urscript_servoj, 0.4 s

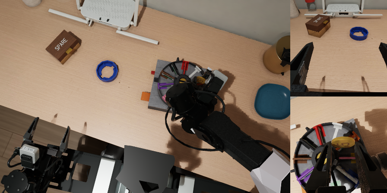R joints 54 104 -81 28 -47 61, 345 -95 172, 77 -9 -63, -30 -93 -24, 31. L joints 1 0 -1 -3 0 -1, 124 312 156, 100 -5 -8, -5 -100 -2, 94. Camera 99 21 929, 22 5 -98, 21 -98 0
servoj([0.9380, 1.8103, -1.4078, 0.4889, -0.8172, 1.0573]) # right
rq_move(171) # right
servoj([0.0165, 0.0036, -0.0204, -0.0486, 0.0011, -0.0120]) # left
rq_move(0) # left

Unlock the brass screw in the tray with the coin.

servoj([0.9929, 1.8311, -1.3269, 0.2062, -0.8823, 0.7073]) # right
rq_move(202) # right
